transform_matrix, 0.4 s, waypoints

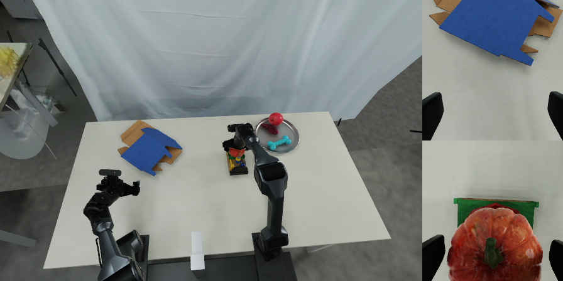R 450 -187 83, 20 1 -98, 7 -100 0, 96. L 231 312 176, 67 -8 -74, -11 -99 0, 96. Camera -149 -11 1054, 56 -4 -83, -3 -100 3
right matrix: 0.978 0.066 0.199 0.450 0.066 -0.998 0.011 -0.187 0.199 0.003 -0.980 0.083; gripper: 0.096
left matrix: 0.734 -0.111 0.670 0.231 -0.082 -0.994 -0.075 0.312 0.674 0.000 -0.738 0.176; gripper: 0.096

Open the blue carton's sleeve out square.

right matrix: 0.967 0.081 0.242 0.446 0.076 -0.997 0.027 -0.181 0.244 -0.008 -0.970 0.140
left matrix: 0.734 -0.112 0.670 0.231 -0.084 -0.994 -0.074 0.313 0.674 -0.002 -0.739 0.176; gripper: 0.097
